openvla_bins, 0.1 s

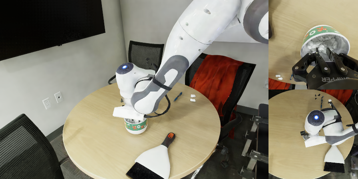R 11 155 819, 13 69 71, -96 -9 27, 33. Camera 587, -10 -87 -48

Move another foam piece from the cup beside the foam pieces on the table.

128 129 129 128 128 128 95
